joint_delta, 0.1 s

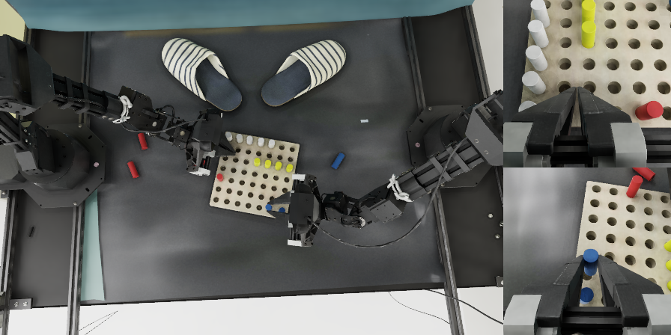R joints 31 17 37 74 -35 -50, -132 -24 61, 16 80 -58, 99 -12 10, 12. L joints 10 13 51 41 -27 -22, 10 65 29, -17 -73 -66, -97 23 0, 0. Camera -219 23 875, 22 -1 -98, -5 -100 0

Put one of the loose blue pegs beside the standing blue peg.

R506502498498496501488 L499504501499507501500
